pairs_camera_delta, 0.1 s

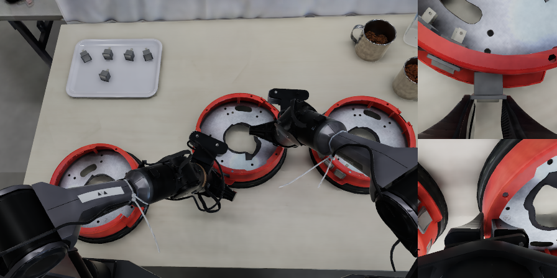R 177 -5 848, 9 12 99, -99 -8 10, 8. L -3 91 816, 21 13 97, 87 43 -25, 23. Camera 853, -7 -38 -92

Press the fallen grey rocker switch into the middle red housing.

R: position x=+1 y=+11 z=+6 rotation rx=-1.9 ry=+0.5 rz=-0.6 grip=-8 | L: position x=+4 y=-3 z=+0 rotation rx=+0.1 ry=+0.6 rz=-0.2 grip=-7
